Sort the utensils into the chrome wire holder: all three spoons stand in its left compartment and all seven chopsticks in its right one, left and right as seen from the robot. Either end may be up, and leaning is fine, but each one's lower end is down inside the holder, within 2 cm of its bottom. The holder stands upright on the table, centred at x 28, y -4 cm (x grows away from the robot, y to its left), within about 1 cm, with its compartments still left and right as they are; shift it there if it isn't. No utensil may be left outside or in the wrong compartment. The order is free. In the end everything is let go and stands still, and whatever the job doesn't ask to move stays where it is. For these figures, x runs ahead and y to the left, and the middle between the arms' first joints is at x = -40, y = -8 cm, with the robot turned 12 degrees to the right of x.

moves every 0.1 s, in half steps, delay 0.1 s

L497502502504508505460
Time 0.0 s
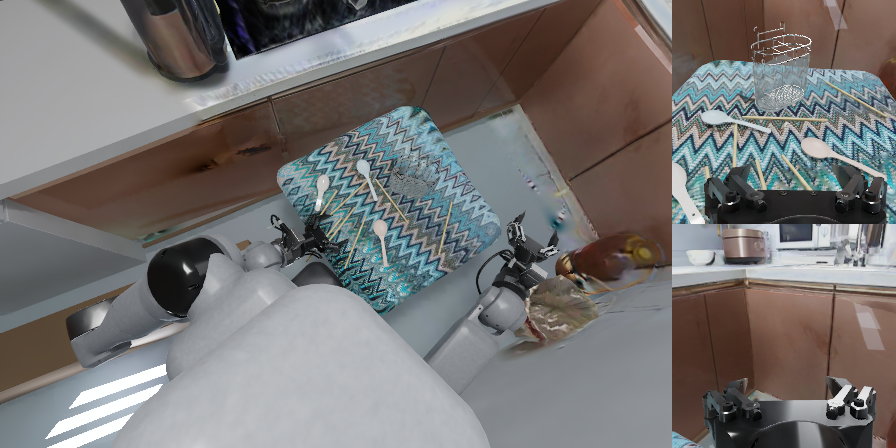C575 R638721316557527578581500441088e535718192 L507759321568557546557498418088e383683244

L496504505507516510460
L494506512511524514460
L492506513512530519469
L490504517514530519480
L492500519513530518491
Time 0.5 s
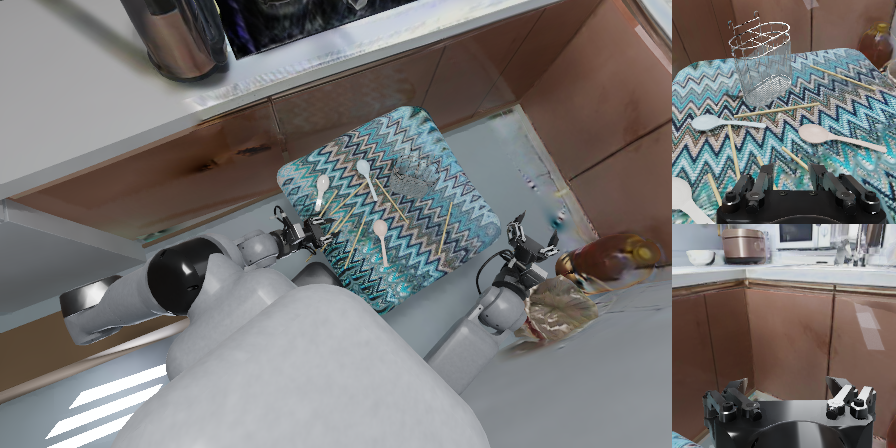C575 R638721316557527578581500441088e535718192 L505761323569563536538512408029e378681257

L490502517513532518500
L488500521514532519500
L487504520514532519500
L488502521514532519500
L487502522514530519500
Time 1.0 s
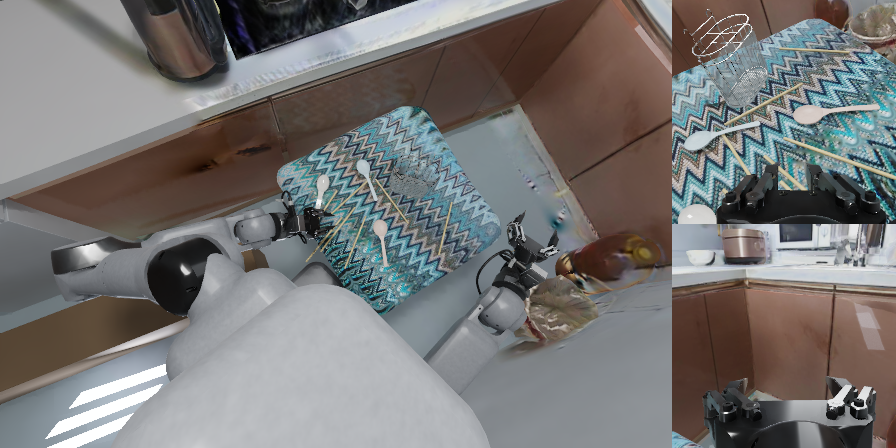C575 R638721316557527578581500441088e535718192 L502762326566571524506527404027e374675277

L488502524514530519500
L487504522512532519500
L486504521512532519500
L484504522514530519500
L486504521514530519500
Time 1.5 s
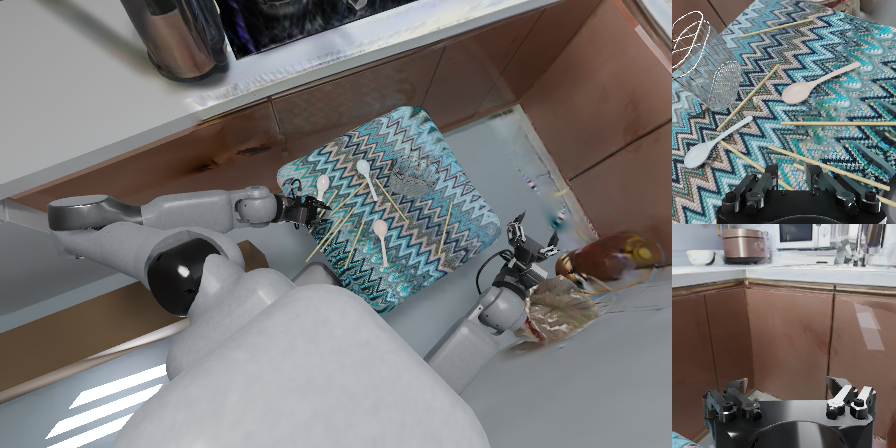C575 R638721316557527578581500441088e535718192 L498763332558580515474536411027e375667297

L486504521514532519500
L487504522514532519500
L486506521512530519500
L486508521512530519500
L486508521514532519500
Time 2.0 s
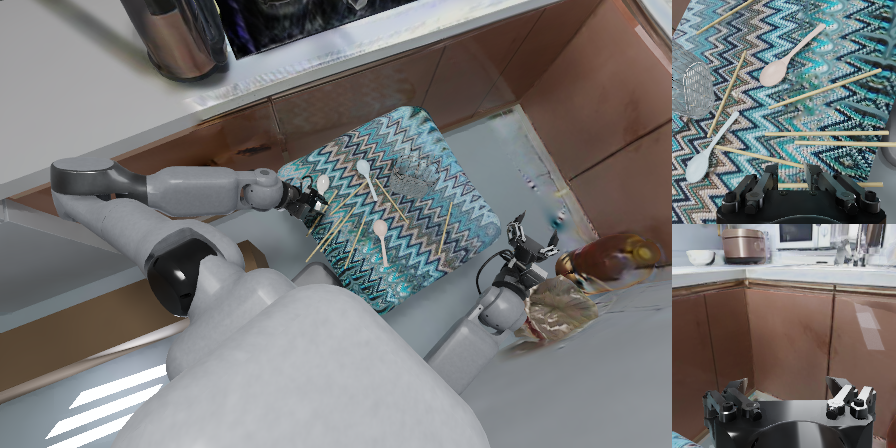C575 R638721316557527578581500441088e535718192 L494764337547588510444539427027e379660312

L487508520514532519500
L489510518512530519500
L490512520512530519500
L490512520513530518500
L492514519513530518500
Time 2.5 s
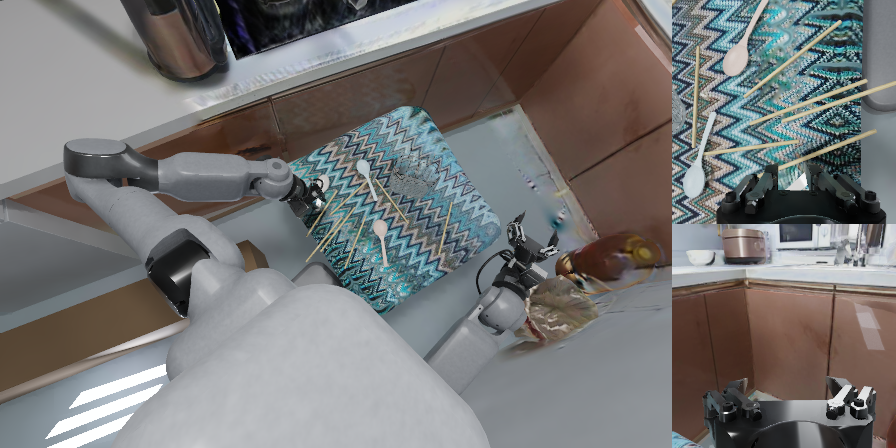C575 R638721316557527578581500441088e535718192 L491767342534594509419534452027e384659320

L492516516512530519500
L494518515512530519500
L494520512513530518500
L494522509513530518500
L494526509512530519500
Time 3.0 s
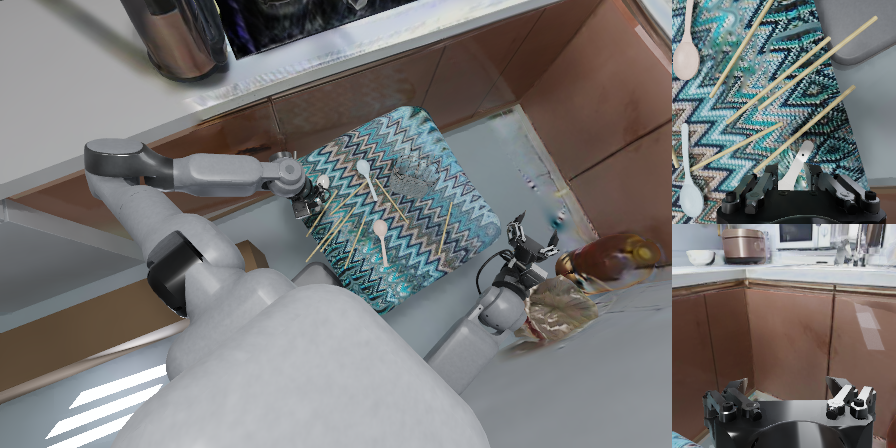C575 R638721316557527578581500441088e535718192 L488771345521597513405523478027e389665323

L496528508512530519500
L498528507510528517500
L500526503508524514500
L500520503507518512500
L499518498504514509500
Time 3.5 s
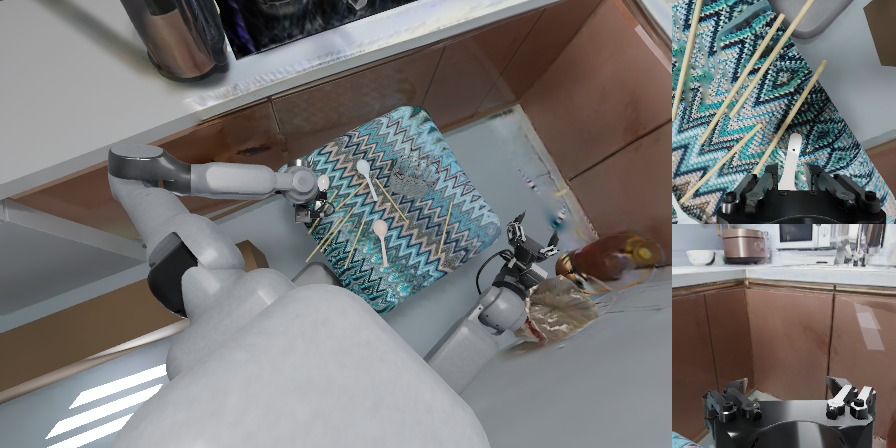C575 R638721316557527578581500441088e535718192 L487778347509598519400508506027e395673324

L502516499505512506500
L498516501506512508500
L499516498505512506500
L499516498503512508500
L499512498502508506500
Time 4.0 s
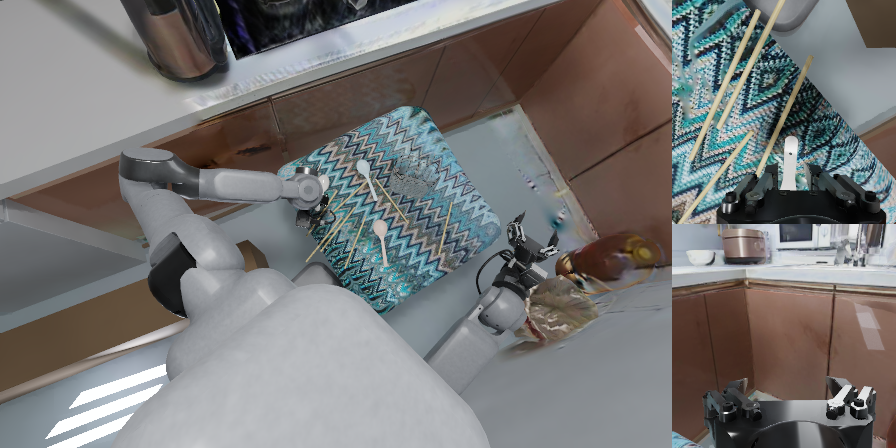C575 R638721316557527578581500441088e535718192 L486782347505597523402501518027e398676324

L503506500
hold
hold
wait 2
Le506480521
Le514460542
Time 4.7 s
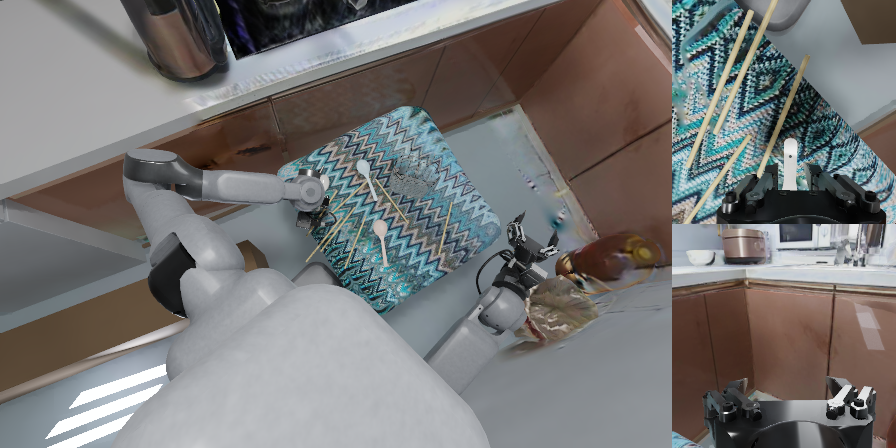C575 R638721316557527578581500441088e535718192 L487783347505597523402500519027e400675326

L497498502e520450550
Le524448552
L498498504e530442553
L498494511e534436555
L492494513e538432554
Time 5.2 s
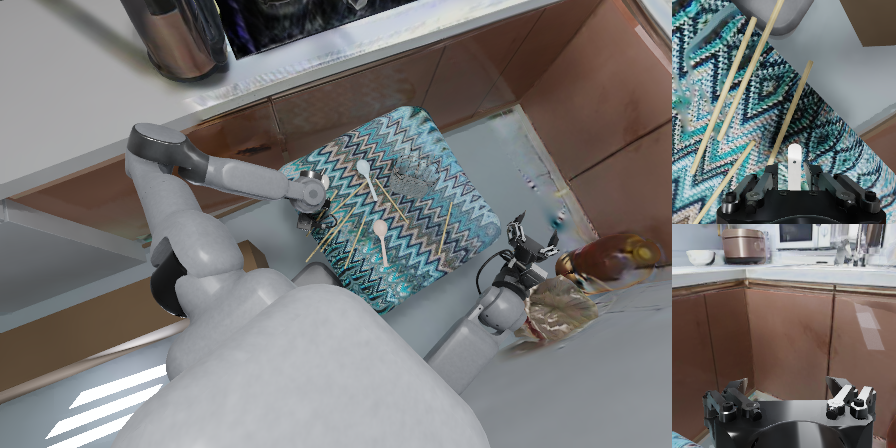C575 R638721316557527578581500441088e535718192 L488783346505597522402500520027e405667335

L487498510e545426556
L489498508e554418562
L489498508e566410565
L484498512e576402568
L480496517e586392571
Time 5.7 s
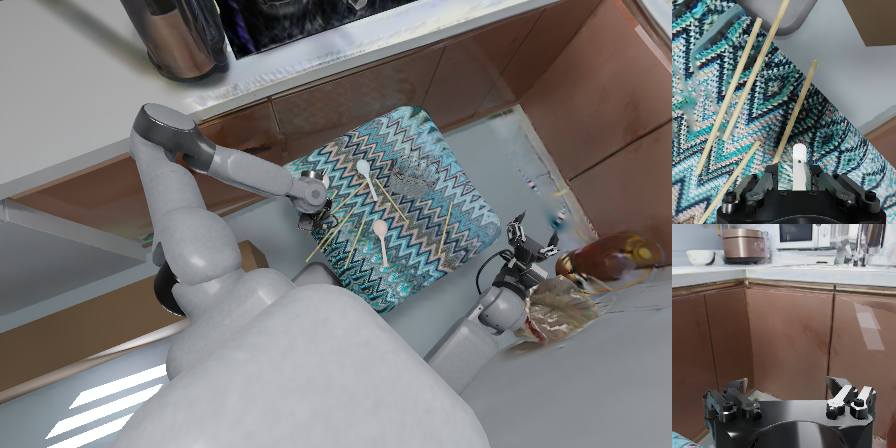C575 R638721316557527578581500441088e535718192 L489783345506597522402501521027e410660342

L476496521504494502500e597384573
L470494527505494504500e610374573
L465492534506494505500e609374569
L458490541508492504500e597382560
L454488549509492506500e583390551
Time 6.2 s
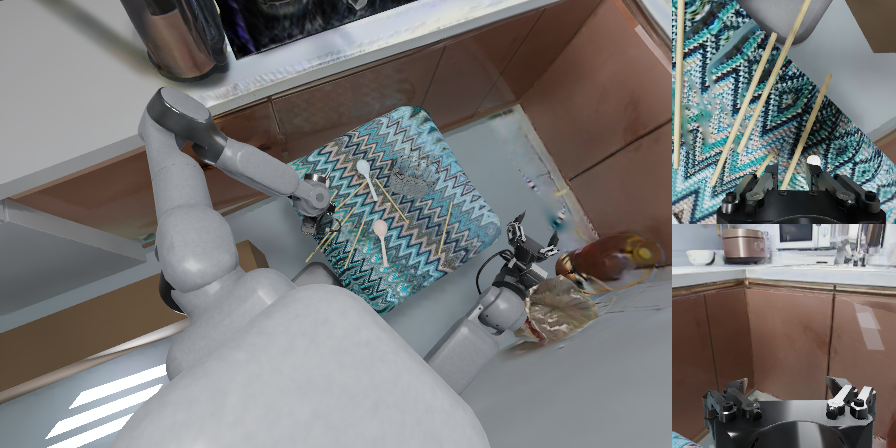C575 R638721316557527578581500441088e535718192 L493784340508598518403504522027e418655347

L449488556510492507500e568400541
L447486560512492506500e555412534
L447486560512490506500
L450486557512490506500
L458490544508492504500e526446515
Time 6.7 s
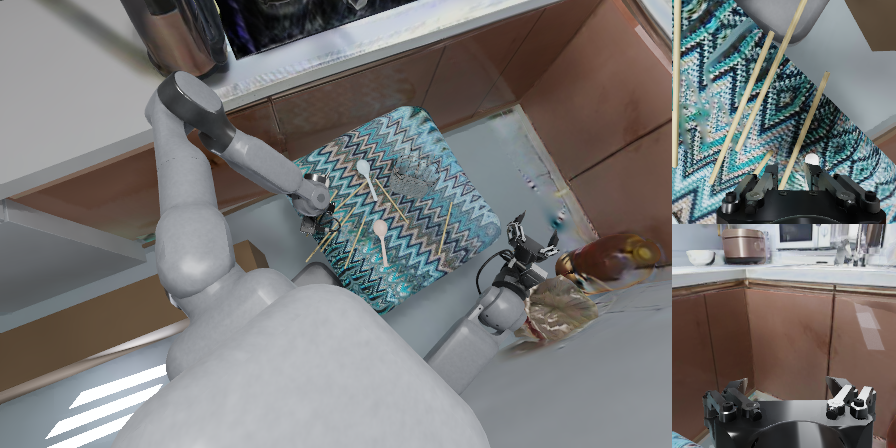C575 R638721316557527578581500441088e535718192 L491784343507598521402502522027e424648351

L465494534505492504500e529450516
L464490539508492504500
L464490542508492504500
L463492540508492504500
L472496526504494502500
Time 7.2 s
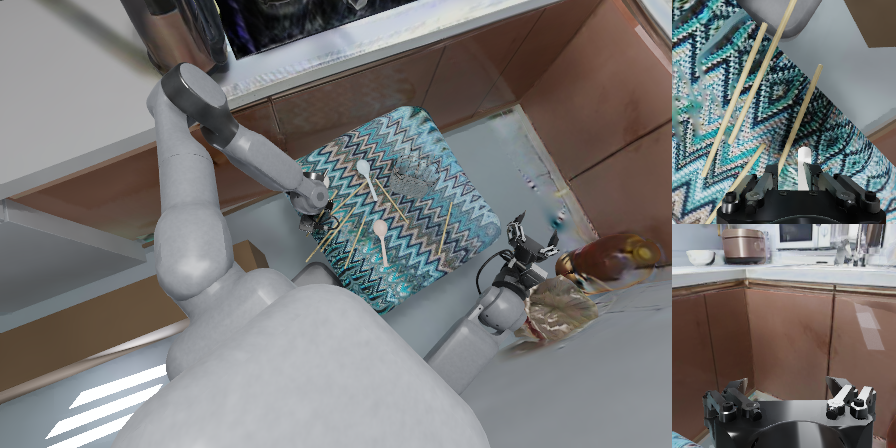C575 R638721316557527578581500441088e535718192 L490783345506597522402502520027e427644352

L478500514
L483500508
L491500504
L494500502
hold
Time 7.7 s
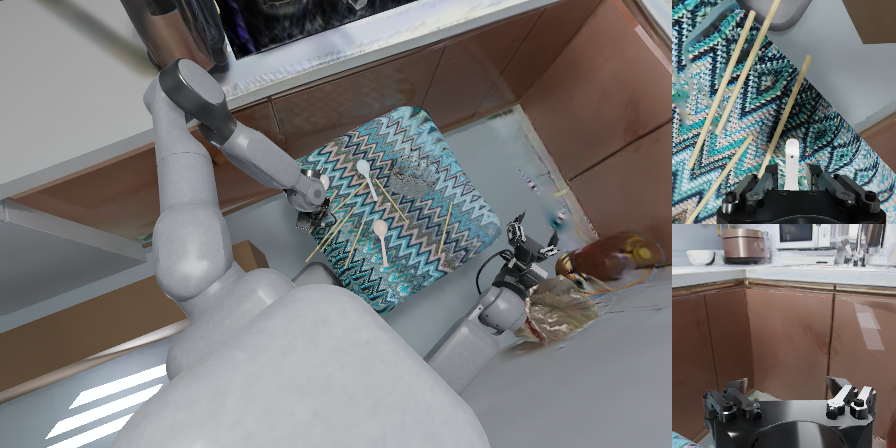C575 R638721316557527578581500441088e535718192 L487783347505597523402501519027e427642352

hold
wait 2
L499506498
L498512497
L495516496
L494516495
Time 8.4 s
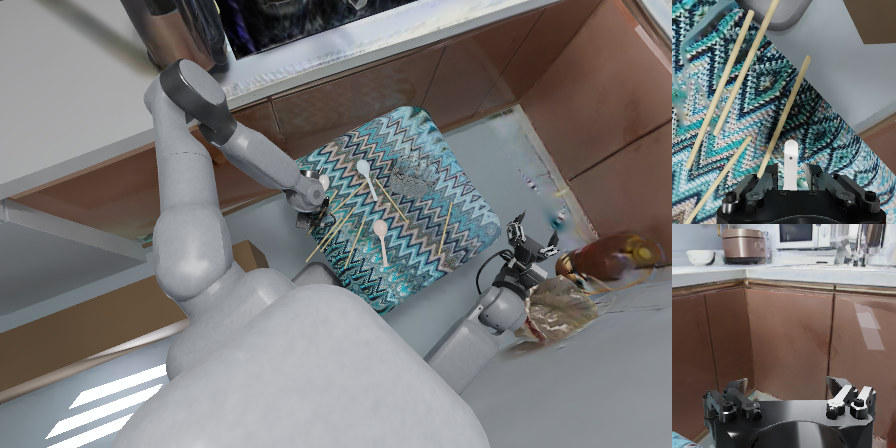C575 R638721316557527578581500441088e535718192 L486784347505597523402501519027e427643352

L495516494
L496512495
L499512498
L498514501
L500514500
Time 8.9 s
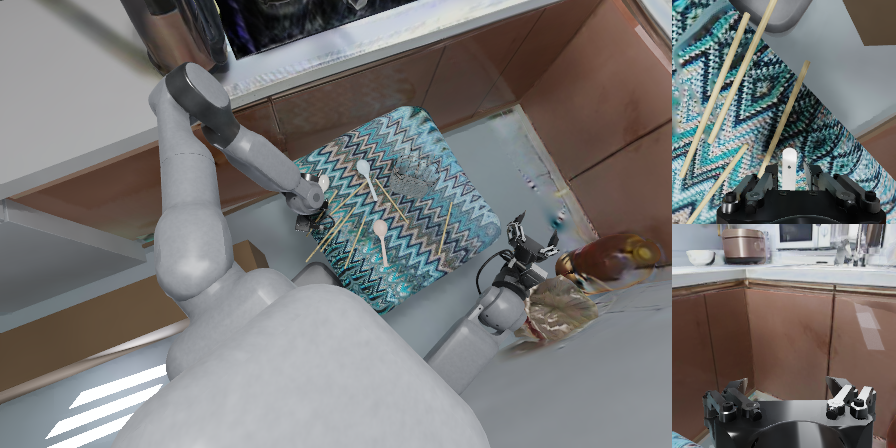C575 R638721316557527578581500441088e535718192 L486787346505597523402501519027e429645353

L500510500
L500508500
L500508500
L500508500
L502508499
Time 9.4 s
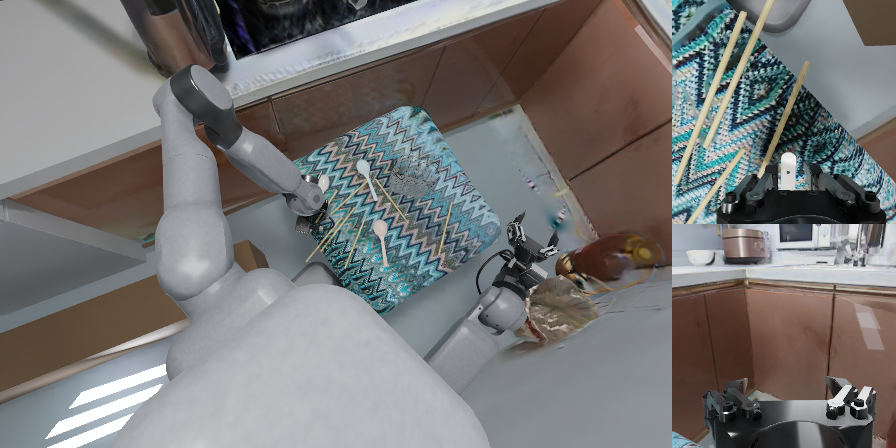C575 R638721316557527578581500441088e535718192 L486789346505597523402501519027e430646353

L500500500
hold
hold
hold
L500500500500500500473
L500500500500500500473
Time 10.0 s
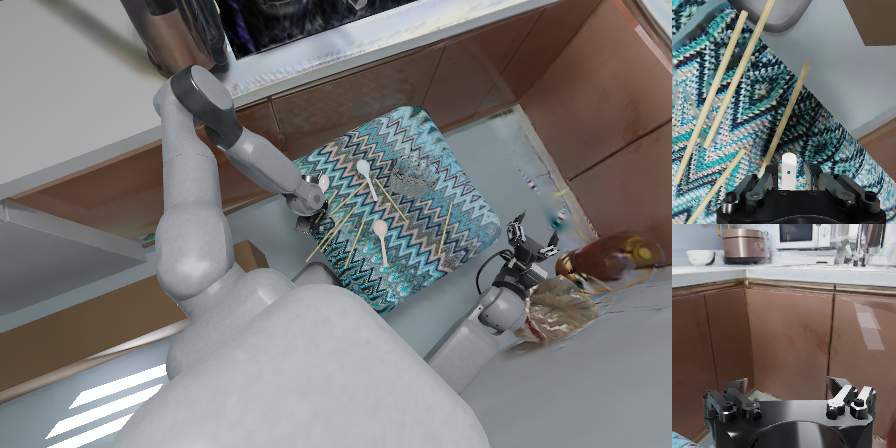C575 R638721316557527578581500441088e535718192 L486789346505597523402501518016e429646353

L500500500500500500484
L500500500500500500485
L500500500500500500485
L500500500500500500485
L500476500500496497490
L503452500498492494490
L508438501496480485490
L512436503493470478490
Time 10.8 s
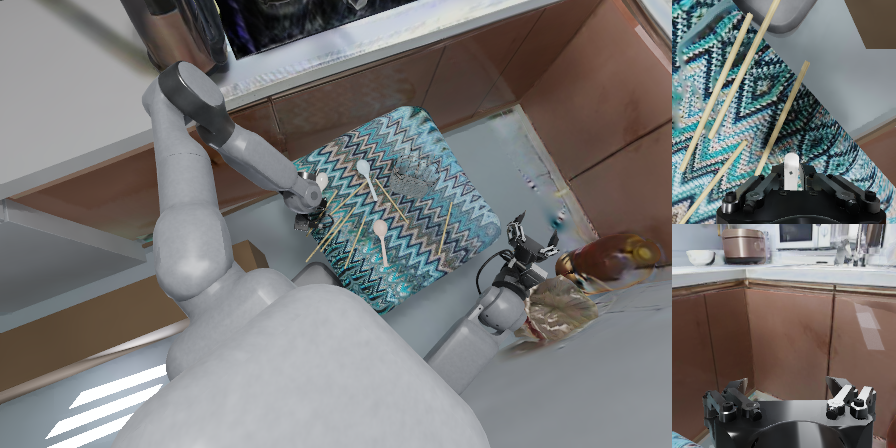C575 R638721316557527578581500441088e535718192 L486782346508597523401506511016e422642351

L514438502492468476490
L516438505494468475490
L521438504494470475490
L518440504493470478490
L525440506493468478490
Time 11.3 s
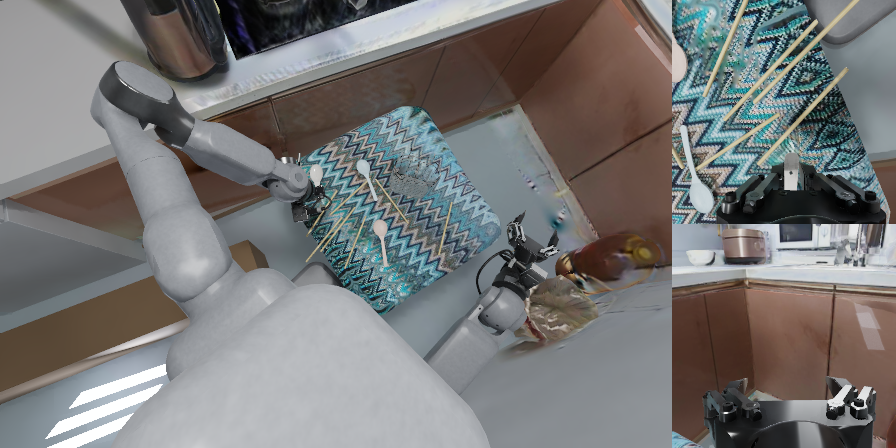C575 R638721316557527578581500441088e535718192 L489767347523595520405526481016e405636343

L526442508494468475490
L527444510494470475490
L524446509493468478490
L531446512495468476490
L533448510494470475490
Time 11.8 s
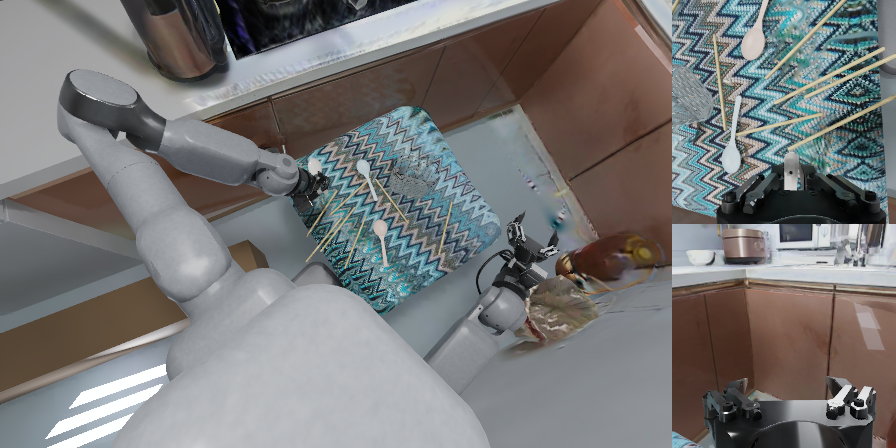C575 R638721316557527578581500441088e535718192 L495753350536590523423543453016e394633336

L532450509492470476490
L532452513493470478490
L537452512495470476490
L537454512495470476490
L536458511493470478490
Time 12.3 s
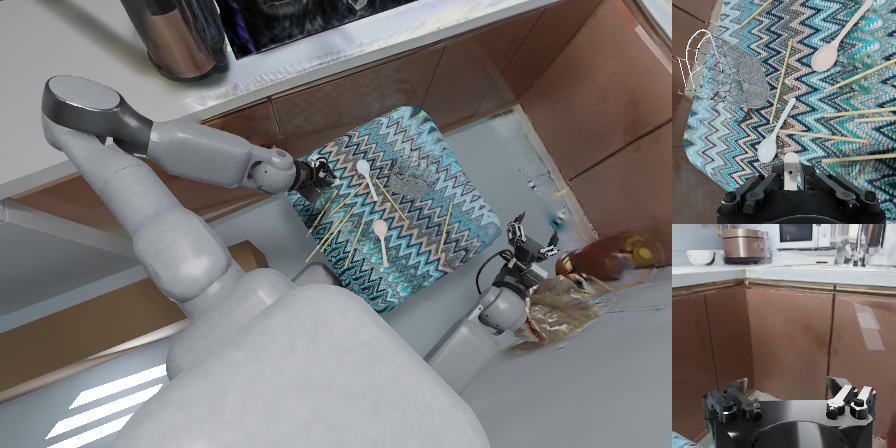C575 R638721316557527578581500441088e535718192 L504741353548583530451553431016e391632334

L538458514493470478490
L542460513493470478490
L543462510493470478490
L543466510493472478490
L544468512493472478490
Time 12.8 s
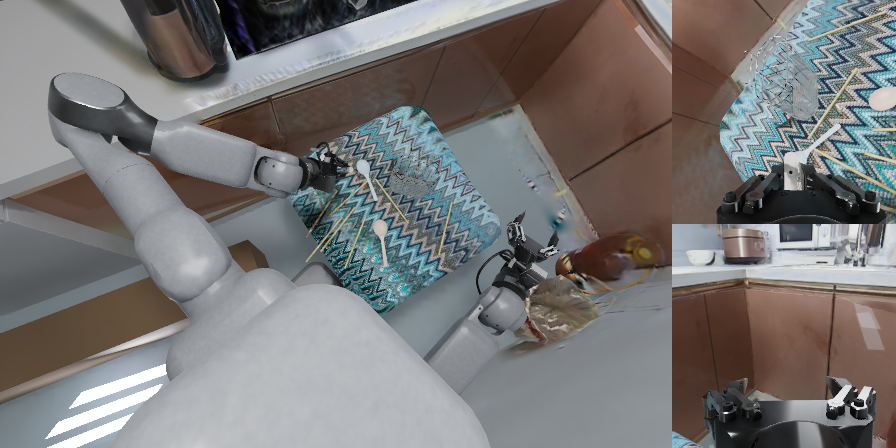C575 R638721316557527578581500441088e535718192 L514731357554574540486555418016e394633336

L547470512492470476490
L549472508492472476490
L550474510493472478490
L550476513493470478490
L551478514493470478490
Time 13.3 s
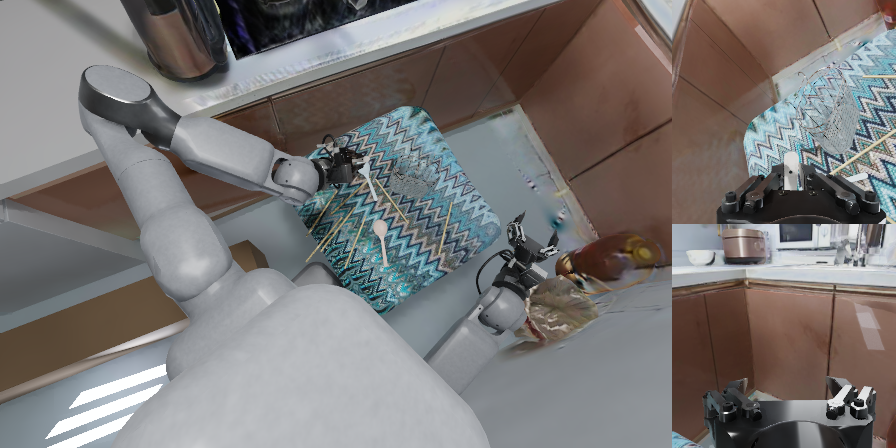C575 R638721316557527578581500441088e535718192 L525723362556565552522549416016e405637343

L551482514493472478490
L552484516493472478490
L550486517493470478490e573520530
L553486518492470476490e578522527
L555488516493470478490
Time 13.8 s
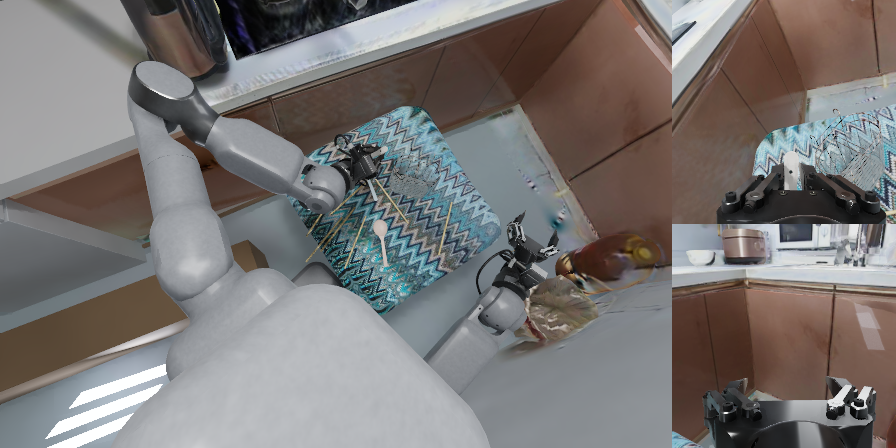C575 R638721316557527578581500441088e535718192 L538719366553557563554535424016e421644350

L554490519493470478490
L556496515493470478490
L553498520493470478490
L553500518493472478490
L532502513495482486490
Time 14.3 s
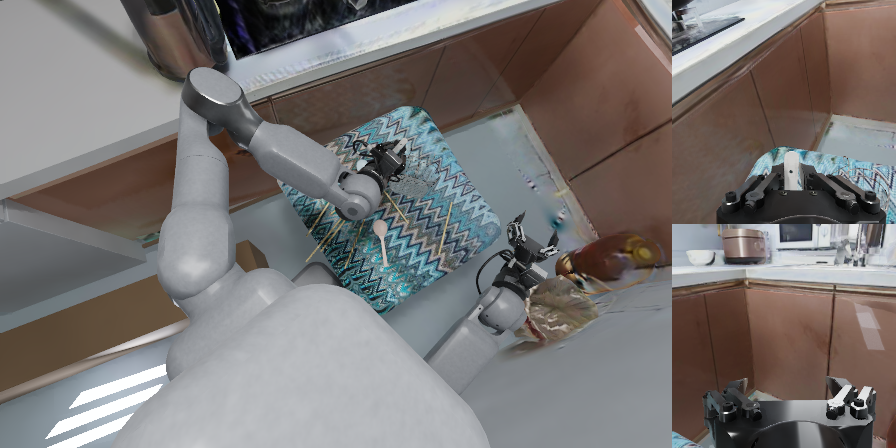C575 R638721316557527578581500441088e535718192 L551717372544550574579517441016e439652353

L529504508496486491490
L527504512496482488490
L533502508496484488490
L522504509496488491490
L518504507497490492490
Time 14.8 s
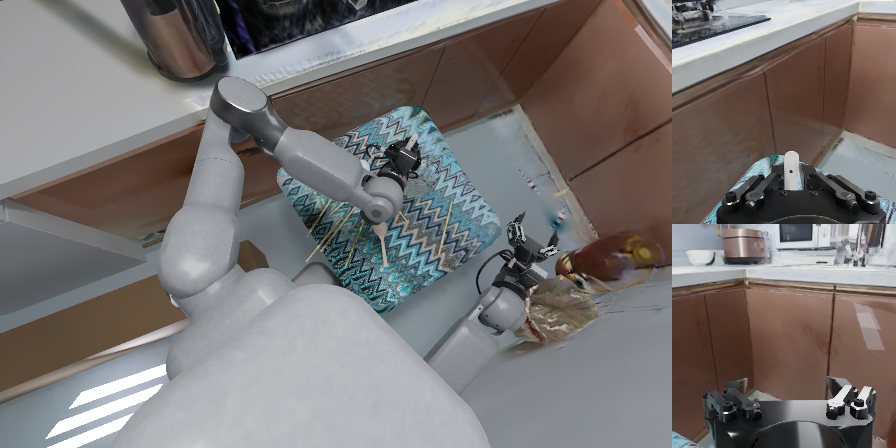C575 R638721316557527578581500441088e535718192 L558718374539549578587507452016e450657353

L515504506498490494490
L517504502498492494490
L515504504498492494490e526496501
L514504505498492494490e526494501
L512500506499494496490
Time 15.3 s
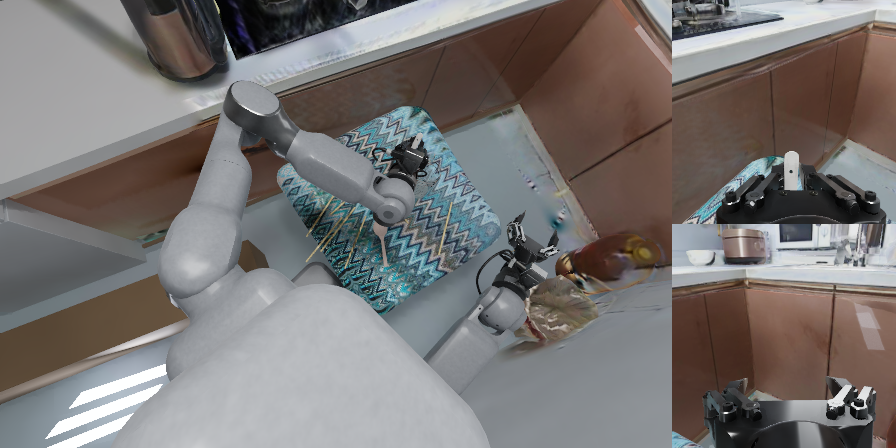C575 R638721316557527578581500441088e535718192 L561719375536548580591501459016e455659352

L505500504
hold
hold
hold
L502512499
L502526499
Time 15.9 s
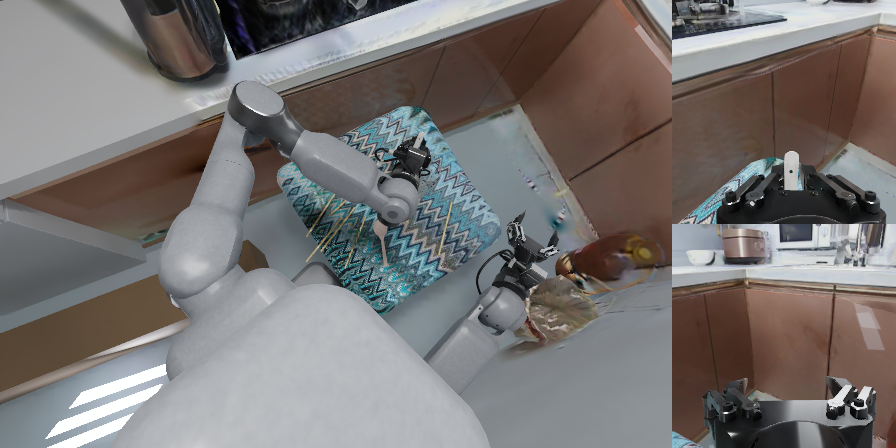C575 R638721316557527578581500441088e535718192 L562719376535548580592500460016e457659351

L502552499
L499570498
L496576498
L497576500
L497574500
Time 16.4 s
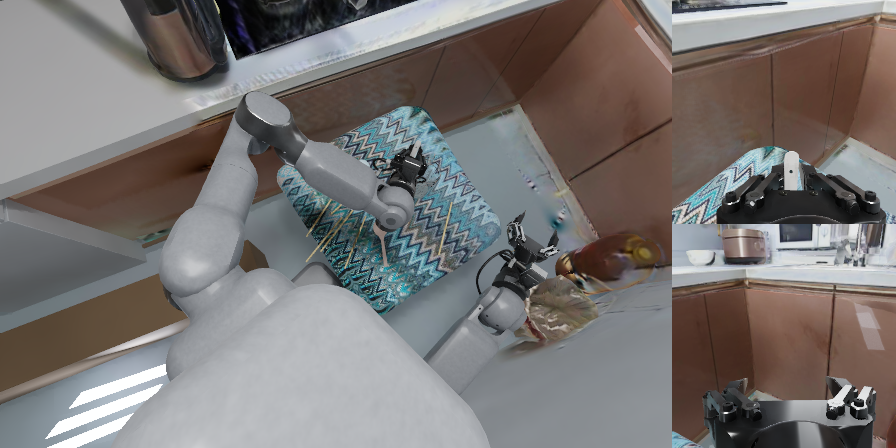C575 R638721316557527578581500441088e535718192 L562734375535548580592499460016e459665349

L496568501
L497544500
L499536498
L502534499
L499536498
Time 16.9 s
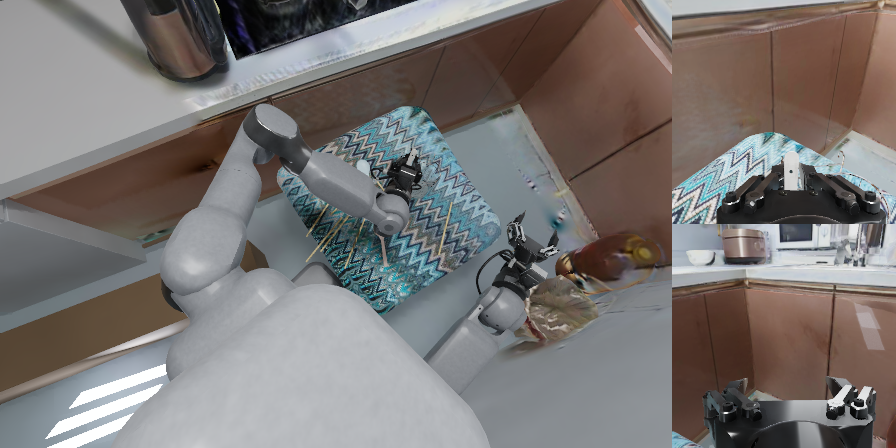C575 R638721316557527578581500441088e535718192 L562746375535548580592500460016e461670347

L498530501
L500524500
L499520498
L500516497
L500516500
